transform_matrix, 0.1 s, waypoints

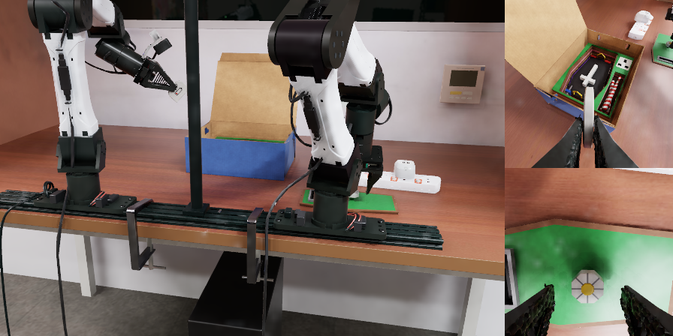R 164 -292 38, 27 0 -96, 0 -100 0, 55. L 317 178 220, 33 -78 -53, -92 -40 0, 7. Camera -749 -257 367, 93 19 -31, 20 -98 1
right matrix: 0.964 0.004 0.267 0.164 0.004 -1.000 0.003 -0.292 0.267 -0.002 -0.964 0.038; gripper: 0.055
left matrix: 0.211 -0.918 0.335 0.317 -0.488 -0.396 -0.778 0.178 0.847 0.001 -0.532 0.220; gripper: 0.007

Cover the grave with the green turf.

right matrix: 0.968 -0.003 0.250 0.167 -0.002 -1.000 -0.004 -0.292 0.250 0.004 -0.968 0.027
left matrix: 0.212 -0.919 0.333 0.317 -0.494 -0.395 -0.775 0.178 0.843 0.000 -0.537 0.220; gripper: 0.000
